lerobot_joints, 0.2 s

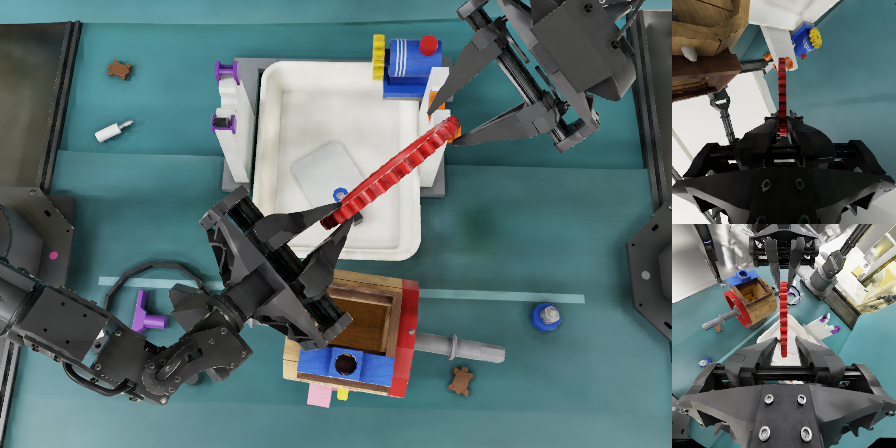R joints -33 -16 23 49 61 -101, 84 -96 292, -34 70 -63, 70 63 32, 31. L joints -26 5 19 79 70 90, -7 12 264, 71 -63 -30, 70 64 32, 12. Camera -176 0 785, 30 2 -95, 3 -100 -1
{"right_j1.pos": -33.3, "right_j2.pos": -15.9, "right_j3.pos": 22.9, "right_j4.pos": 49.3, "right_j5.pos": 61.0, "right_j6.pos": -100.6, "right_grip.pos": 45, "left_j1.pos": -25.9, "left_j2.pos": 5.3, "left_j3.pos": 18.7, "left_j4.pos": 79.0, "left_j5.pos": 69.5, "left_j6.pos": 89.9, "left_grip.pos": 17}

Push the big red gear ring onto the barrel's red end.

{"right_j1.pos": -32.7, "right_j2.pos": -16.0, "right_j3.pos": 23.1, "right_j4.pos": 49.2, "right_j5.pos": 60.9, "right_j6.pos": -100.1, "right_grip.pos": 47, "left_j1.pos": -25.9, "left_j2.pos": 5.3, "left_j3.pos": 18.7, "left_j4.pos": 79.0, "left_j5.pos": 69.5, "left_j6.pos": 89.9, "left_grip.pos": 0}
